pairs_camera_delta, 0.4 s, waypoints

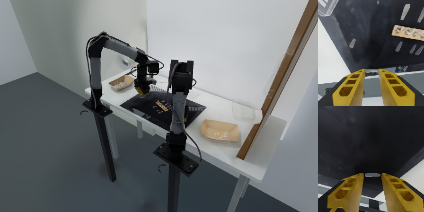R 115 82 1195, 0 83 56, 99 9 -14, 36. L -105 -79 1311, -3 82 58, 68 44 -59, 27. Camera 777, -1 -81 -58

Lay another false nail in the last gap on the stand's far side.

R: position x=-1 y=+3 z=+1 rotation rx=-0.7 ry=-0.4 rz=+0.3 grip=+1 | L: position x=+47 y=-1 z=-2 rotation rx=-4.7 ry=+24.6 rz=+17.6 grip=-3
